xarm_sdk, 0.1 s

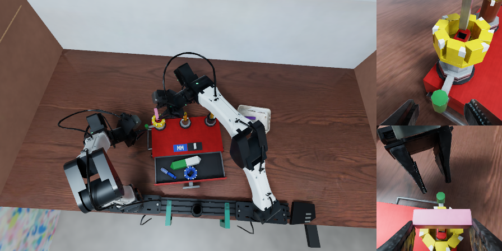R 342 178 180, -25 76 -60, 95 30 -1, 45. L 304 260 104, 57 -65 -50, -75 -66 2, 34. Camera -15 52 931, 38 1 -92, 7 -100 1
right.set_servo_cartesian([342.2, 178.0, 180.2, -178.9, -53.2, 106.6])
right.set_gripper_position(391)
left.set_servo_cartesian([304.1, 260.1, 104.4, 178.3, -59.8, -47.2])
left.set_gripper_position(296)

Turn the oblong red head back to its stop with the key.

right.set_servo_cartesian([342.9, 178.1, 169.2, -177.3, -53.0, 105.3])
right.set_gripper_position(0)
left.set_servo_cartesian([305.4, 257.6, 96.7, 178.0, -58.6, -46.9])
left.set_gripper_position(294)
